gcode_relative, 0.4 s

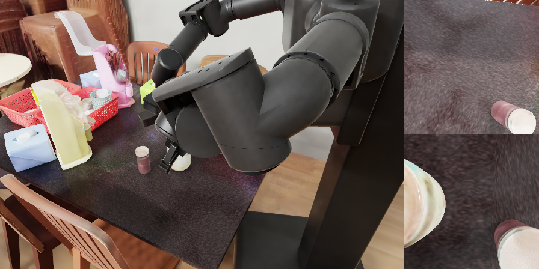R 362 -29 88, 0 0 -100, 64 -77 0, 81. L 331 167 182, 32 -11 -94, -34 -94 0, 96. Camera 169 759 700, 12 -81 -57, -99 -14 0

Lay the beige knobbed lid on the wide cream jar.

T1 G91 G1 X-1.1 Y-0.3 Z-1.7 A-0.3 B0.3 C0.0 S102.2
T2 G91 G1 X0.0 Y0.0 Z0.0 A0.0 B0.0 C0.0 S96.3
